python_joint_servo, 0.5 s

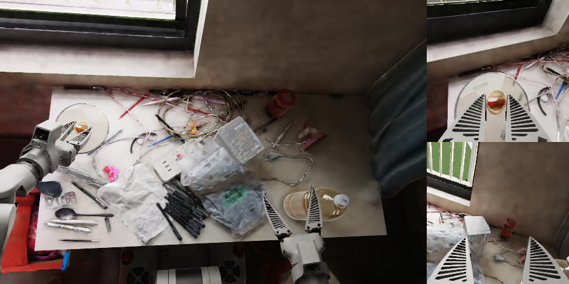R joints -129 -12 8 -163 -7 -16 -3, 344 -251 259, 94 2 -35, 13 -94 31, 119. L joints 55 41 -9 -114 -27 63 -24, 572 331 113, 65 -25 -72, -35 -94 0, 42. Camera 300 69 1020, 24 -15 -96, -4 -99 15
right.servo_j([-2.256, -0.205, 0.143, -2.853, -0.117, -0.286, -0.049])
right.gripper.move(0.119)
left.servo_j([0.955, 0.723, -0.154, -1.981, -0.470, 1.098, -0.410])
left.gripper.move(0.042)

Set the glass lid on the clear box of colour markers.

left.servo_j([0.994, 0.719, -0.145, -2.112, -0.536, 1.119, -0.353])
left.gripper.move(0.031)
